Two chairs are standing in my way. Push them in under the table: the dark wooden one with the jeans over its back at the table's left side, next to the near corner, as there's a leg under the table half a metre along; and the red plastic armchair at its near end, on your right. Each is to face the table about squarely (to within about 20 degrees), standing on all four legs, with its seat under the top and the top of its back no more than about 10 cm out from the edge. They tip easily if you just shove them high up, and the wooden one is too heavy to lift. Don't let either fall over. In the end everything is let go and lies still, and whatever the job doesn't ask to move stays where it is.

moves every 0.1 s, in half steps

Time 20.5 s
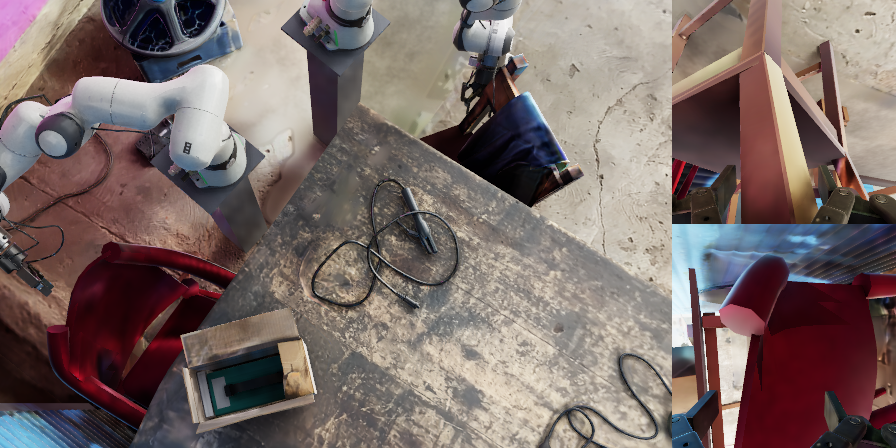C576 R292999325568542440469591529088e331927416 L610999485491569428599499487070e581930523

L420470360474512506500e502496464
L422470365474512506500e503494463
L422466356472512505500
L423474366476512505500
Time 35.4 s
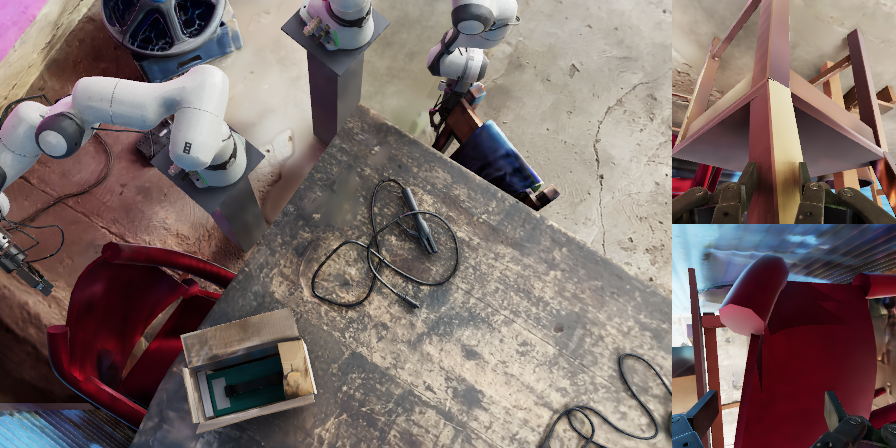C576 R292999326568542440469591529088e331927416 L581999465482566427597502478039e580933509

L425462433492500498500
L415460426491500500500
L403462419487502502500
L394460418486504504500
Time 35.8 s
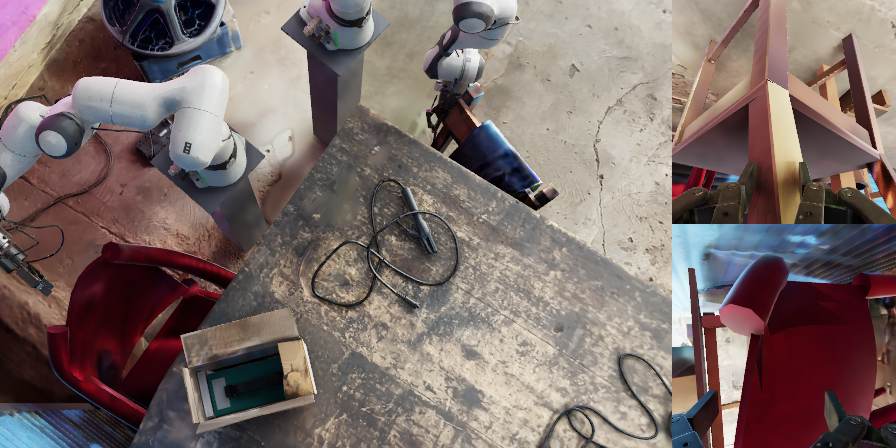C576 R292999326568542440469591529088e331927416 L578999465485567427598500481039e580932509

L390458418486506504500
L387458415485504503500e502484485
L388460413485506503500
L388464413486506504500
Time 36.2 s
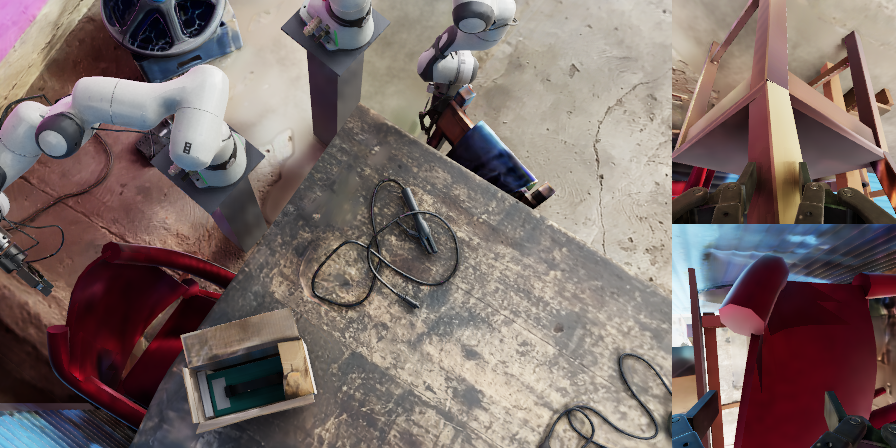C576 R292999326568542440469591529088e331927416 L572999463486567427598501482039e580932509

L395466412485506503500
L402466413486506501500
L402466413485506503500e497498476
L389468407485506503500
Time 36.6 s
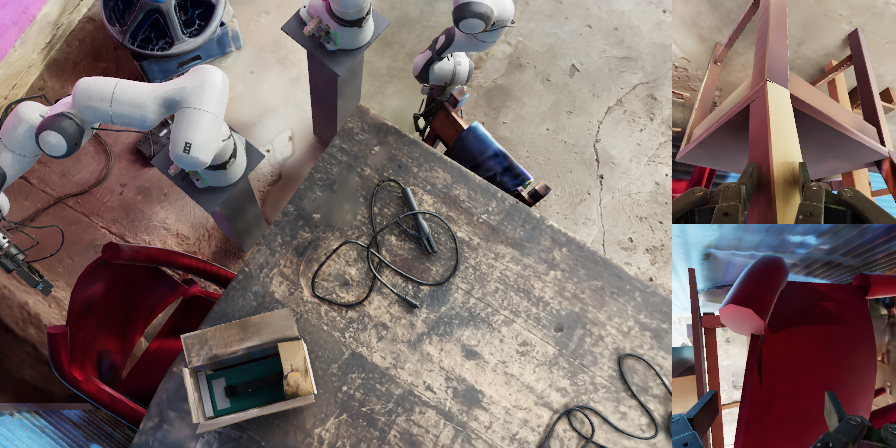C576 R292999326568542440469591529088e331927416 L569999462487566426598501483039e580933509

L396466408485506503500e496500470
L396468408485506503500e495498468
L396470410485508503500
L398470411485508503500
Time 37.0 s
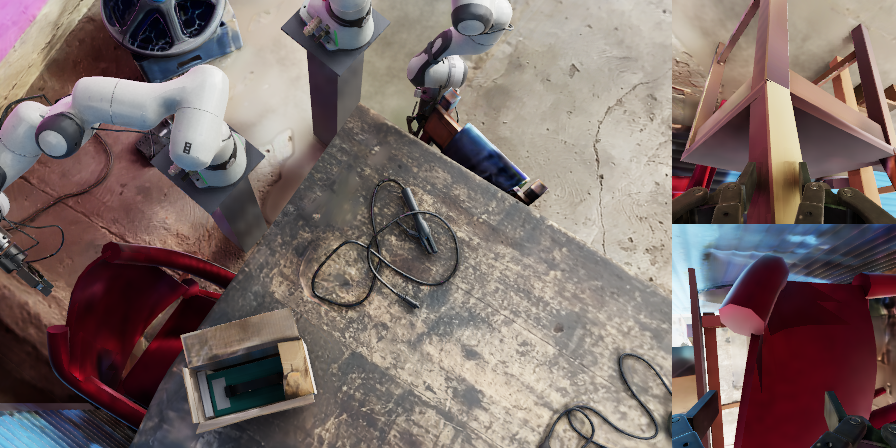C576 R292999326568542440469591529088e331927416 L563999460487566426599501484039e579933508

L400468412486506501500
L388466401483506502500e493504464
L390470402486506501500e492504461
L388468397483508502500e490506456
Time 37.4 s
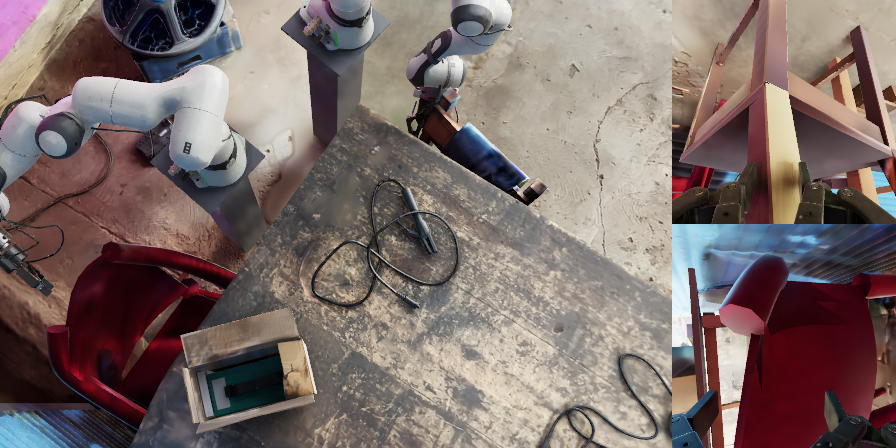C576 R292999326568542440469591529088e331927416 L562999459488565425599500485039e579934508

L387470394486508501500
L394474402486510504500
L403474407487508502500
L404472413486506501500
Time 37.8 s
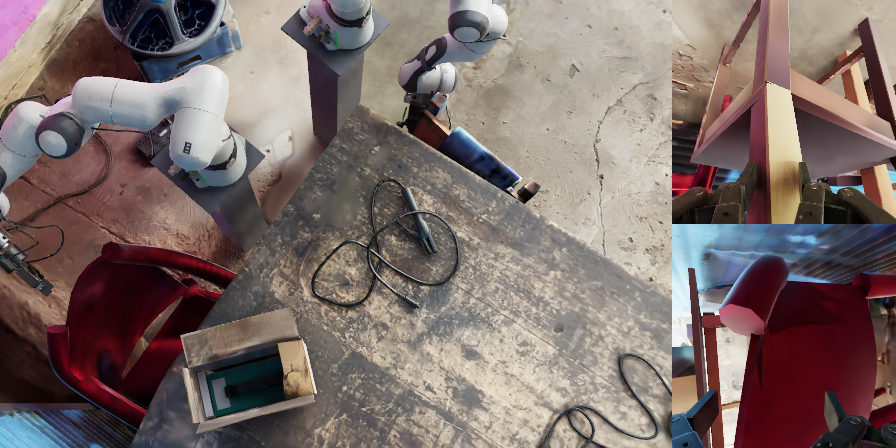C576 R292999326568542440469591529088e331927416 L555999455487564425599501484039e578936504

L402468413486504501500e490506465
L391470408486504501500e488510459
L392470406486506501500e487508454
L394468407487506499500e488504452
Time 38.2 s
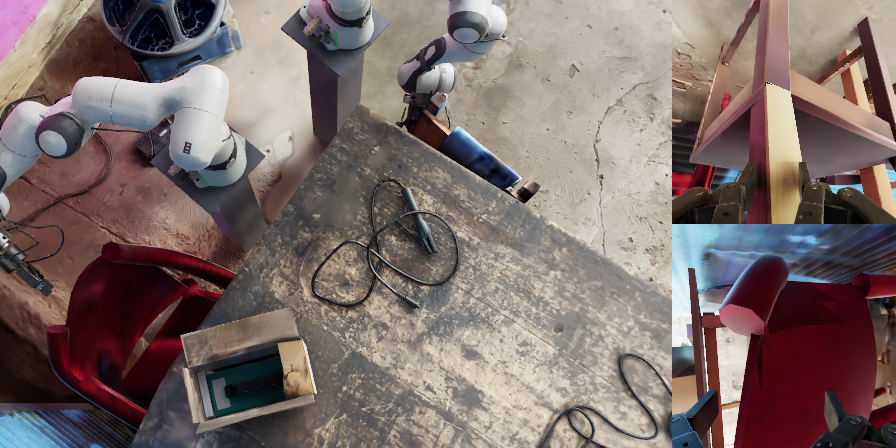C576 R292999326568542440469591529088e331927416 L554999454489564424599501486039e578937504

L393470404487506499500
L393468409487510502500e487504449
L385468406486508501500e484506446
L388468408486510504500
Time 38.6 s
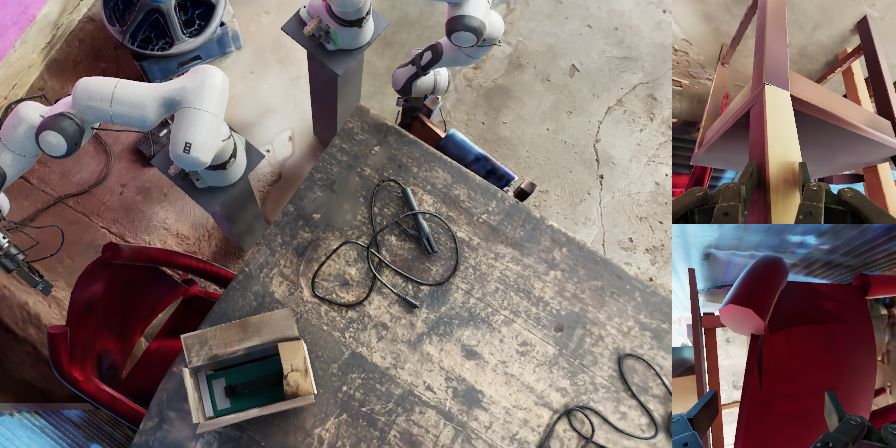C576 R292999326568542440469591529088e331927416 L549999452490564424599500487039e577938502

L392466410486510504500
L401464415486508501500
L407466416486506501500
L408464419486504501500e487504458
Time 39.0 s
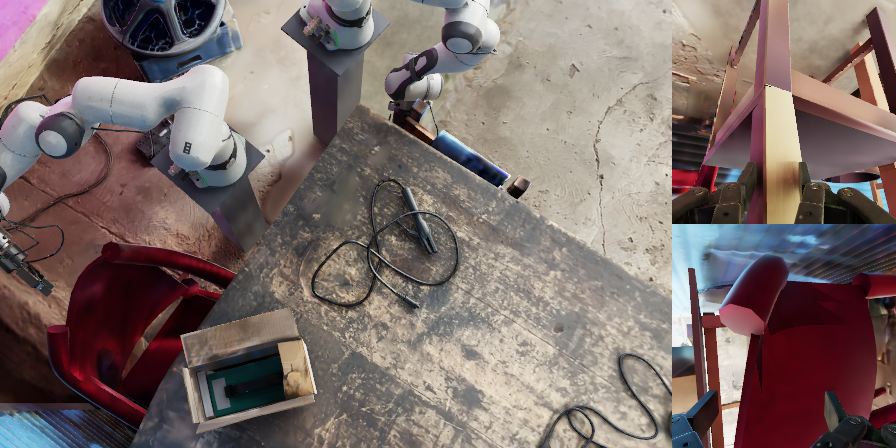C576 R292999326568542440469591529088e331927416 L543999449489563423599501486039e575940498

L403462414486504501500e484504455
L393464409486504501500
L389462416486506501500
L391460408484506500500e480504445
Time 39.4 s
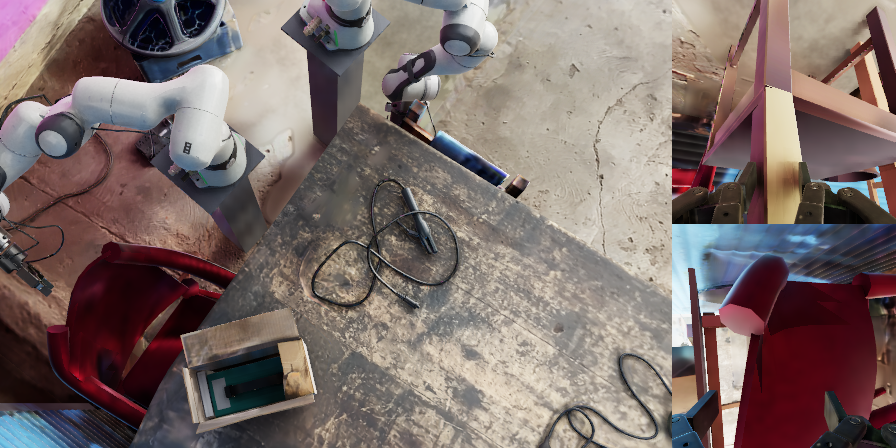C576 R292999326568542440469591529088e331927416 L541999448490562422599501488039e575941497

L394458411486508501500e480500441
L395460409487508499500
L394462416487510502500
L394456411486508501500e479498443
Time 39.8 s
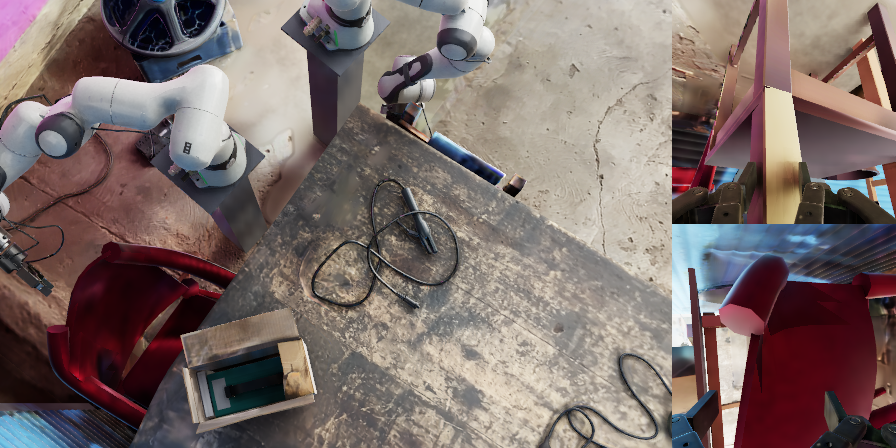C576 R292999326568542440469591529088e331927416 L537999446491562422599501489039e573942494

L396460410486508501500e476498436
L390460409486508501500e472500432
L391460408487510502500
L389458416487512502500
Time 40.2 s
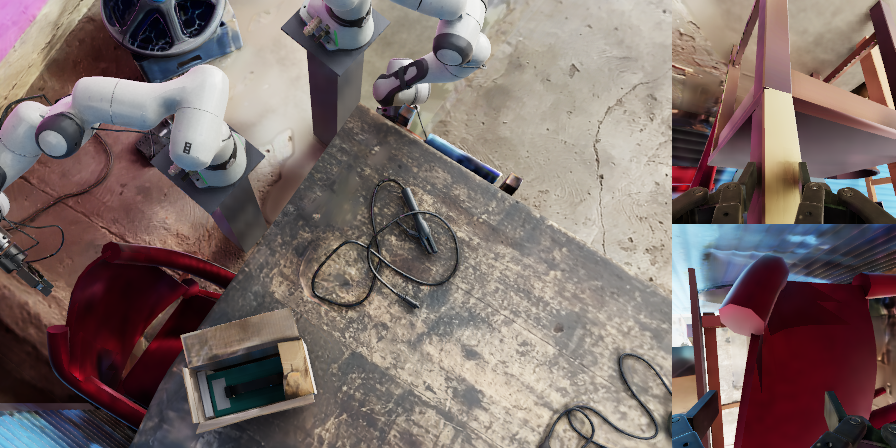C576 R292999326568542440469591529088e331927416 L534999444492561421600500490039e572943491

L390452414486510501500e475494438
L390454414487510502500e472494432
L392456415487510502500
L401458415488510500500
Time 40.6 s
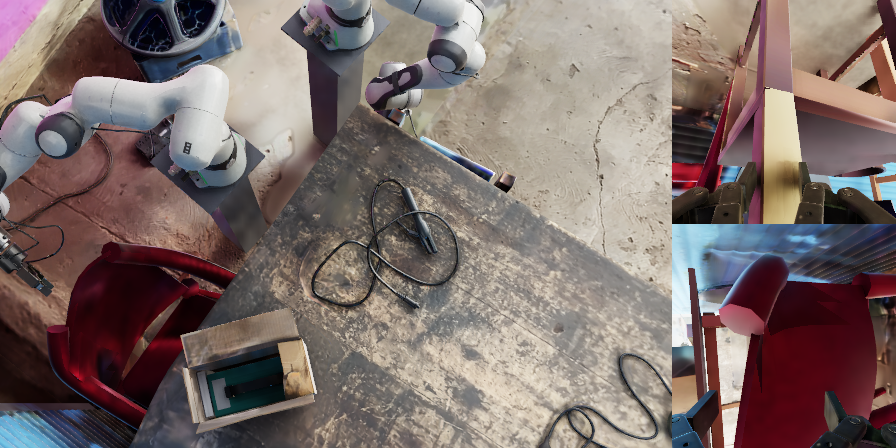C576 R292999326568542440469591529088e331927416 L527999441491561421599501490039e569945487

L409460417487506499500
L410454418484506500500e474496449
L401454411484506500500e469498441
L401456411486508501500
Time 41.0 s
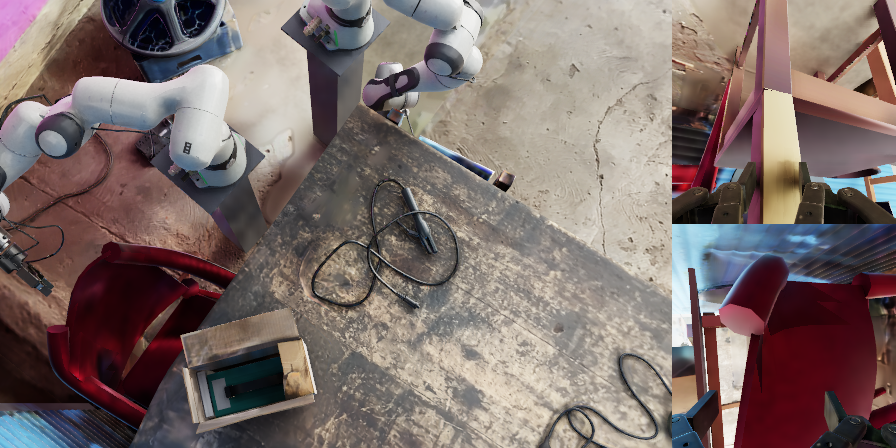C576 R292999326568542440469591529088e331927416 L527999440494561421600500493039e568945484

L395456412486512501500
L396452415485514503500
L396452410485514503500e465492435
L396454410485514503500e461490430
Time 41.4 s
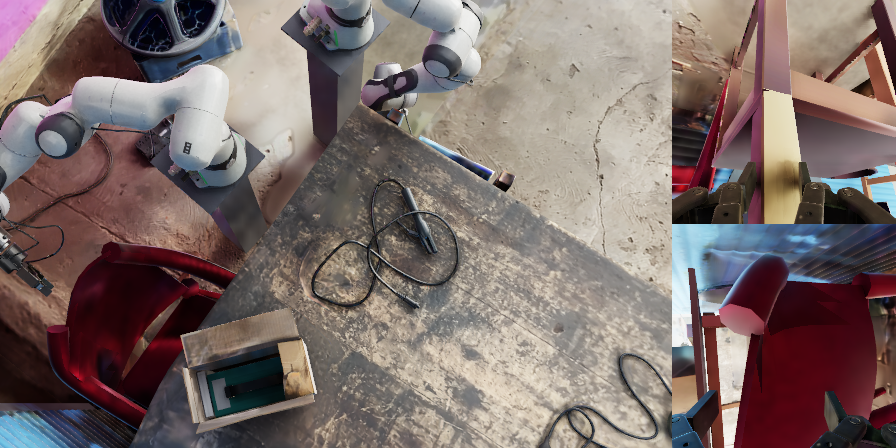C576 R292999326568542440469591529088e331927416 L527999440496561421600499494039e567945483

L397452413485516503500
L399452414485516503500
L396452410485516506500e462488433
L397452409485516506500e457486428
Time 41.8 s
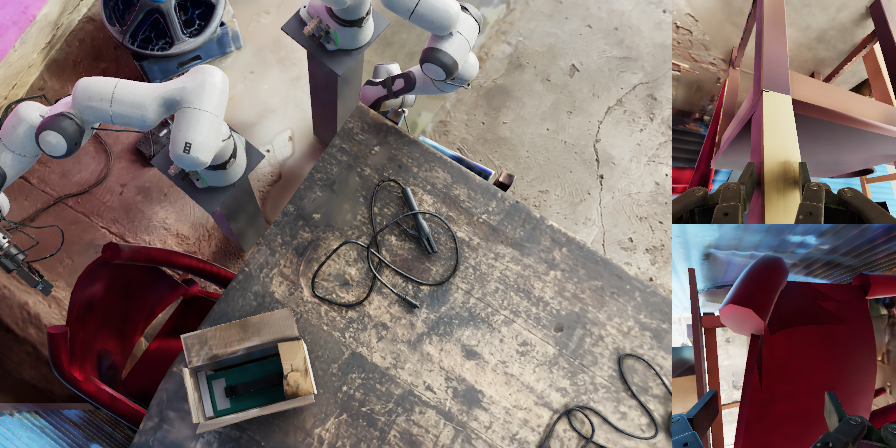C576 R292999326568542440469591529088e331927416 L527999440496561421600498494039e566945480

L398452411485516506500
L398450416485516506500
L399446419486516508500
L394444418486516508500e465480439
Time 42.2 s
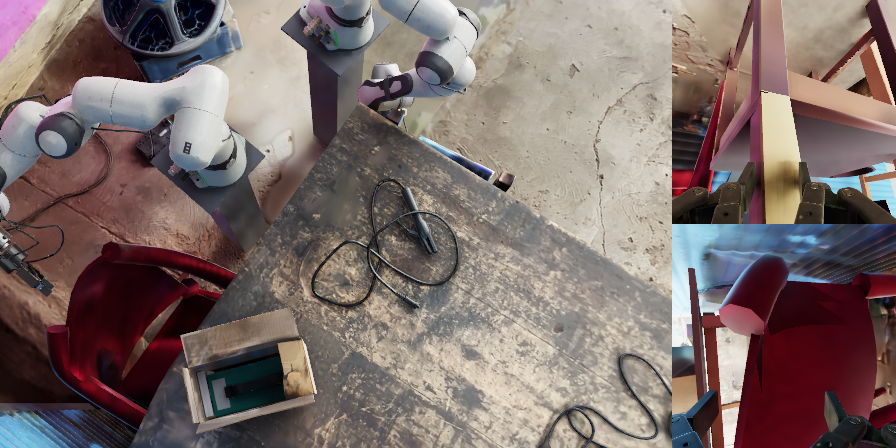C576 R292999326568542440469591529088e331927416 L527999440497561421600497494039e564945477

L393442420485516510500e464478437
L395442421485516510500
L394440423485518510500
L394440423486518508500
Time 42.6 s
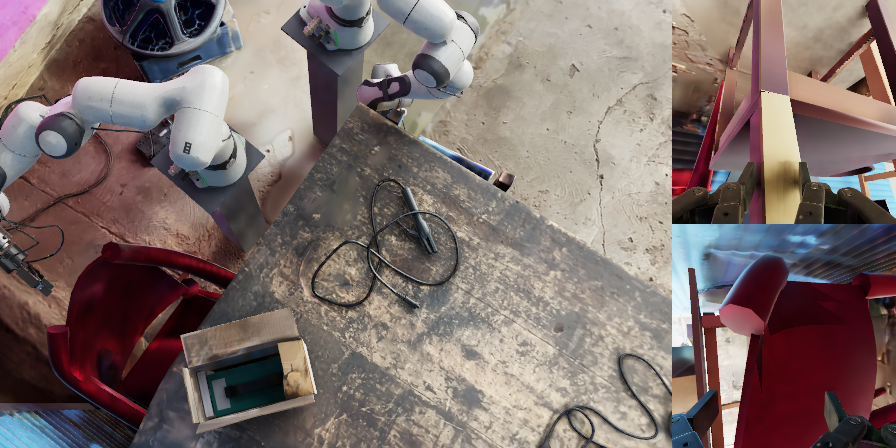C576 R292999326568542440469591529088e331927416 L527999440498561421600497494039e562945475

L395438426486516508500
L395438426486516508500e467472440
L395438426486516508500e464472437
L395438426485518510500
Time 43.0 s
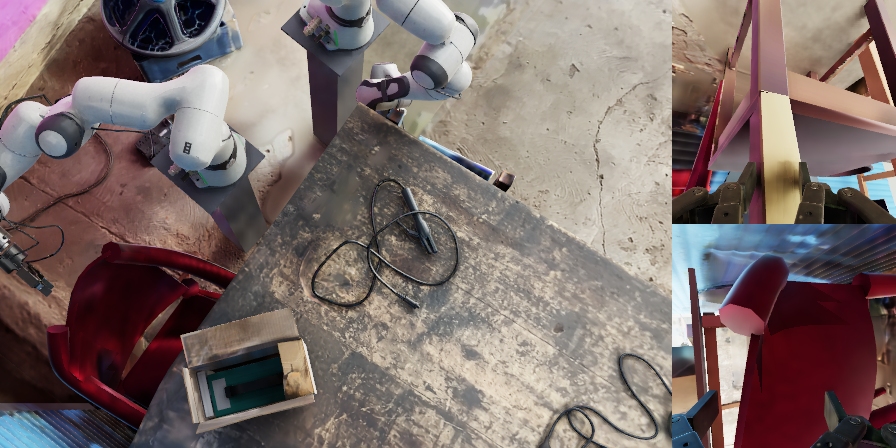C576 R292999326568542440469591529088e331927416 L527999440498561420600496495039e562945474

L395438426485518510500
L395438426487518511500
L395438426487518511500
L395438426487518511500
L395438426487518511500e464470441
L500500500500500500500
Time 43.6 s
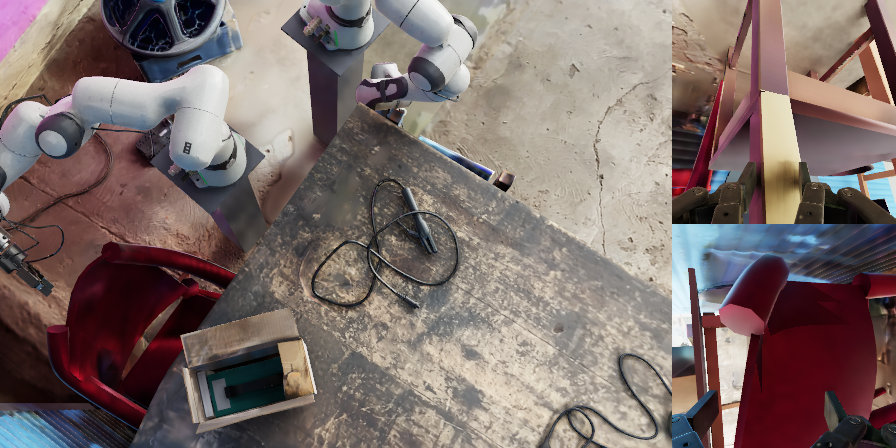C576 R292999326568542440469591529088e331927416 L527999440498560420600496495039e560945473

hold
hold
hold
hold
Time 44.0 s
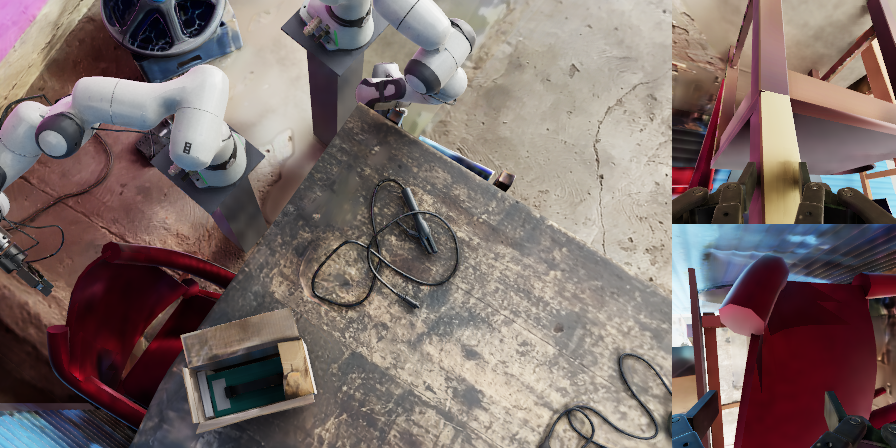C576 R292999326568542440469591529088e331927416 L527999440497560420600497494039e559945471

Le515498518
Le517498519
hold
hold
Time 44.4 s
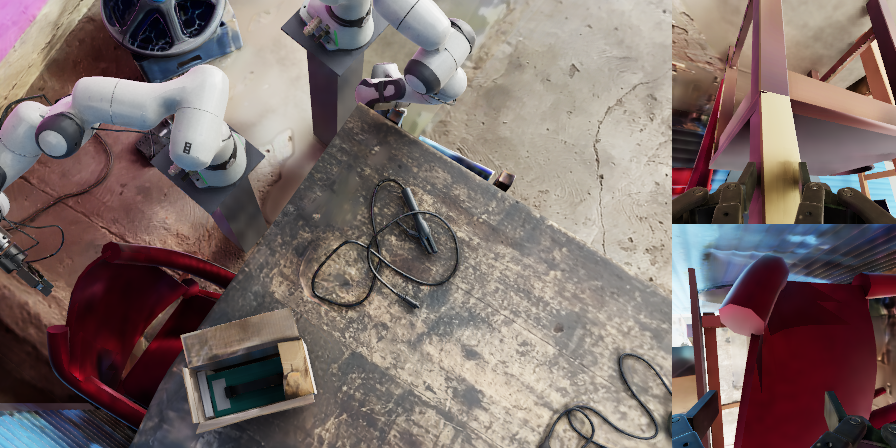C576 R292999326568542440469591529088e331927416 L527999440498560420600497495039e559946471

hold
hold
hold
hold
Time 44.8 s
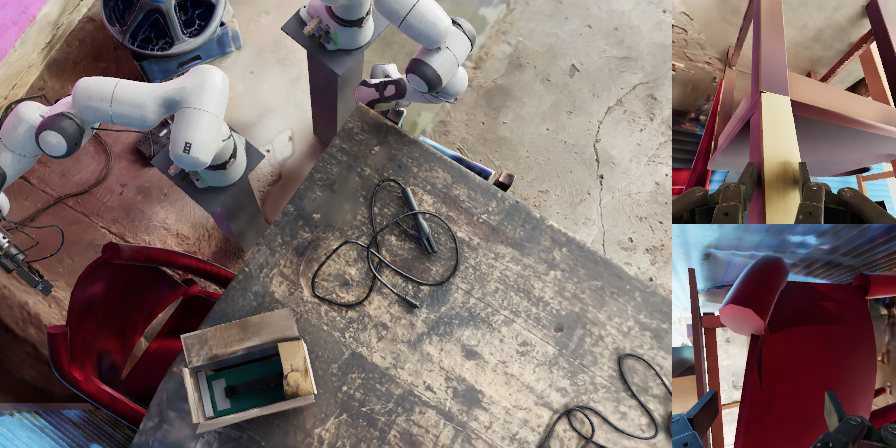C576 R292999326568542440469591529088e331927416 L527999440498560420600497496039e559946472

hold
L500496500
L500496500
L500496500
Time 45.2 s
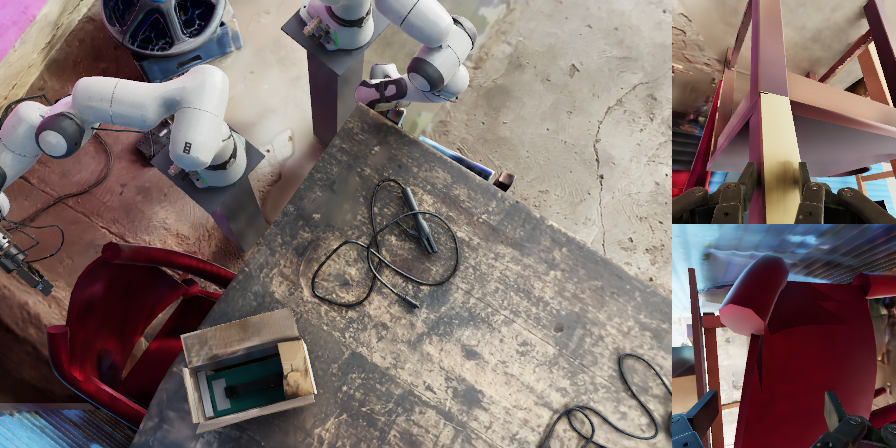C576 R292999326568542440469591529088e331927416 L527999440499561421600496496039e560946473

L500496500
L500496500
hold
hold
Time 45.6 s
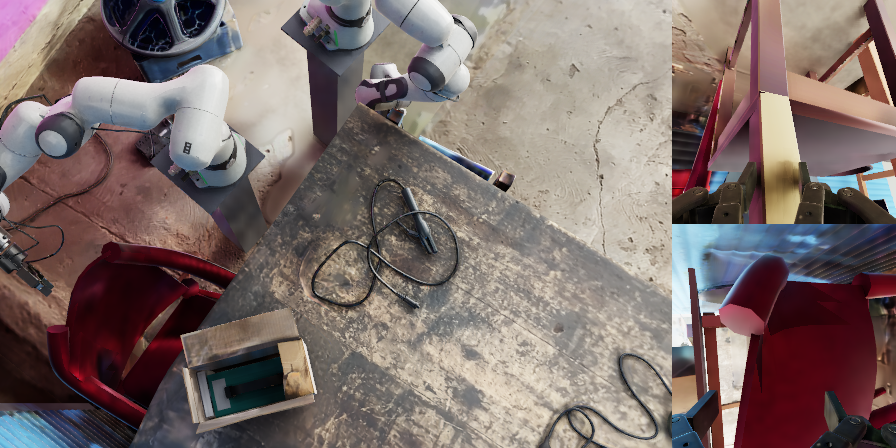C576 R292999326568542440469591529088e331927416 L527999440499560420600496495039e560946473

hold
hold
hold
R515506485494500494500 L515486522499508502511
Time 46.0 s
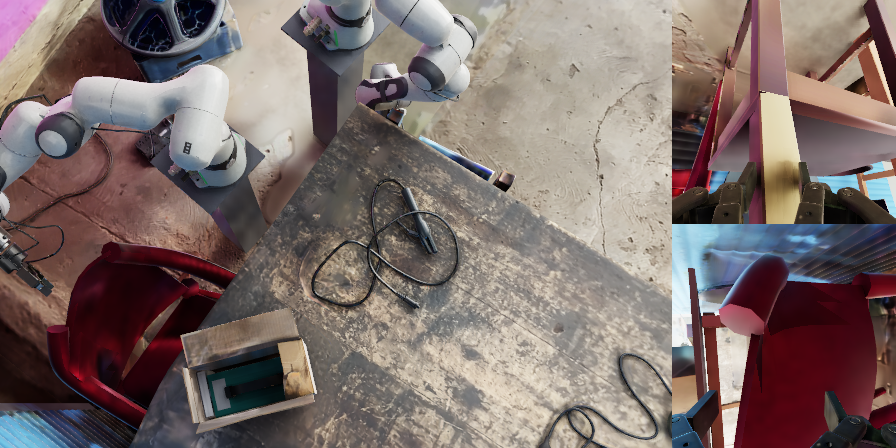C576 R292999325568542440469591529088e331927416 L527999440498560420600496495039e561945473

R527512472486500488500 L532476545501514503511
R526512473488500489500 L532478545501512503509
R530514466484500484500 L543470554502510505508
R531516460482500483500e517558450 L544464557502510505508
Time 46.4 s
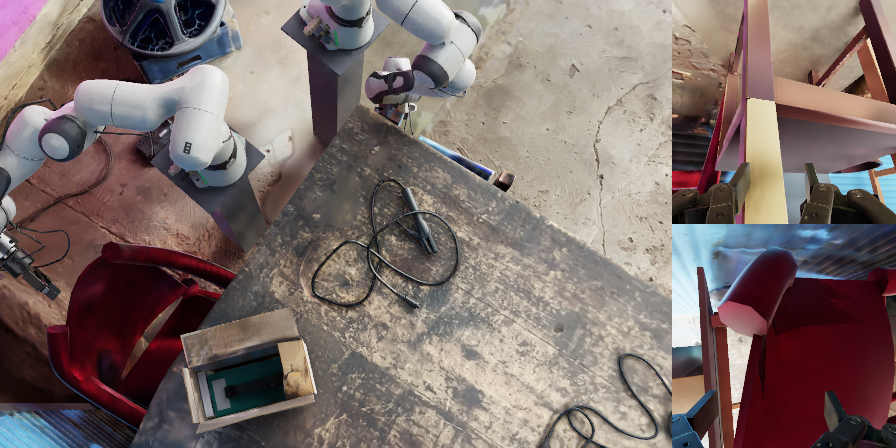C576 R297999322570534438476594524088e332932414 L533999446492560420599495486053e563943474

R521510466484500487500e513542448 L530468544501508507508
R519514469487498490500 L542462539502508505500
R520514472490496494500 L551458533502510505500
R519510474490496494500 L560454531502512505500e522448505
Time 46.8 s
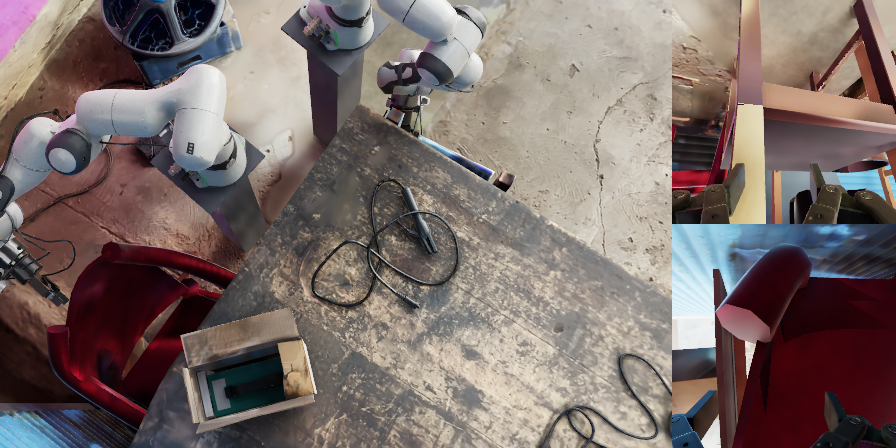C576 R302999317572525435483597518088e334938409 L541999451487560422598495480057e566938475

R518510476493498496500 L570450530503512506500e523444508
R517510477 L578450529503510506500
R519506478e499492472 L580452529505510507500
R512502482e498486474 L555464521506508506500
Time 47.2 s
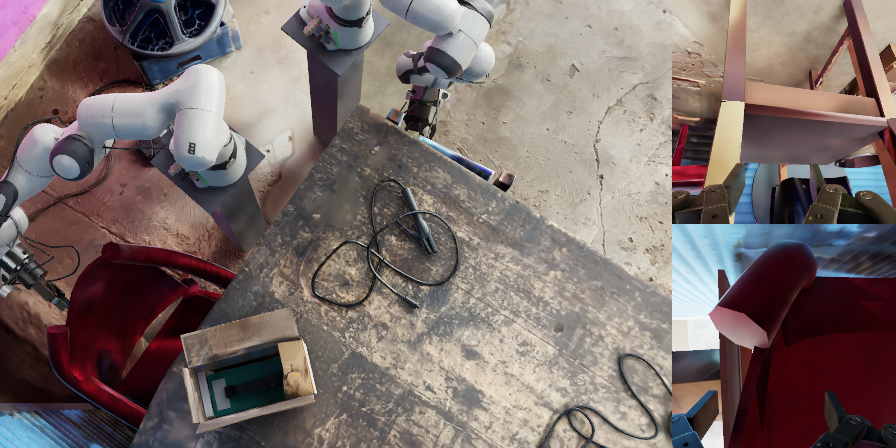C576 R305999314572520434486598515088e335941406 L554999456481560423596496473057e569931477

R513506484 L554468518506508506500
R515504485502496505500 L555470517506510506500e510466506
R513502484503496506500 L562470521506512506500e513468510
R511500488503496506500 L558476516504508505500
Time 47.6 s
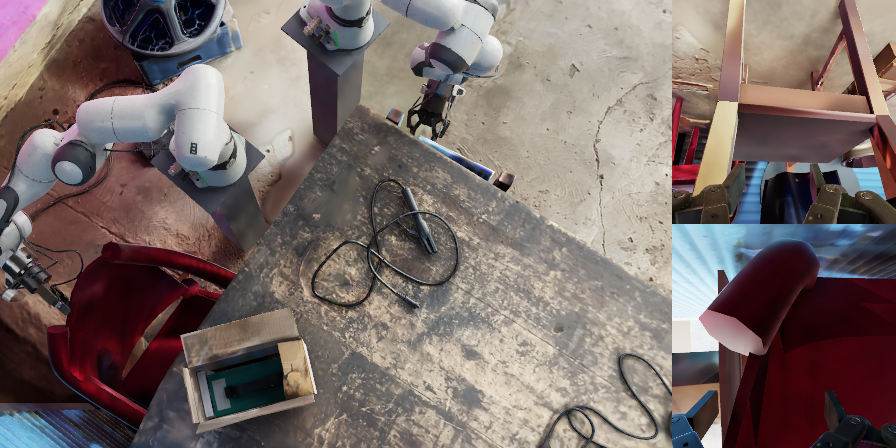C576 R307999311572520434486598514088e335941404 L562999459475561425594497467057e571926478

R514500492502496505500 L557478513503506504500
R515500494502496505500 L545482509504504505500
R515500494502496505500 L537486507503504506500
R514500496502498505500 L530488503503504506500
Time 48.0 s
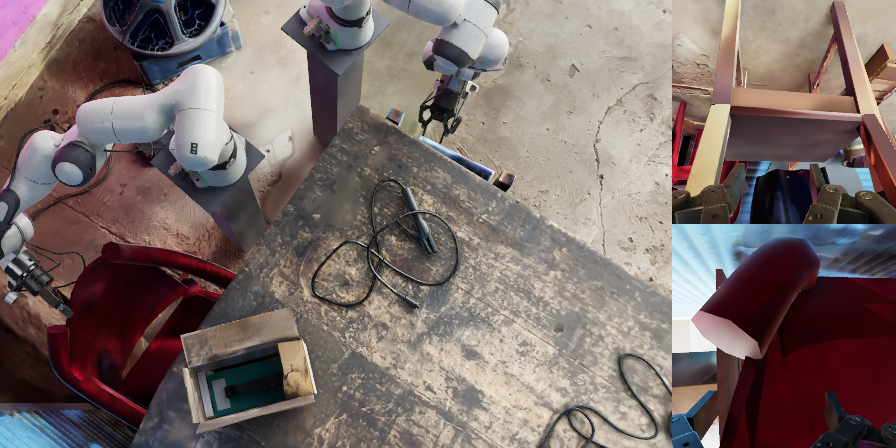C576 R308999309572520434486598514088e335941404 L570999461473562426593497464057e572923480

R512498495502498505500e489462491 L525490500502504505500
R511496497502496505500e490462490 L522490498502504505500e503494506
R511498501503496506500 L517490498502502505500e505494507
R508498502505494507500 L518490496
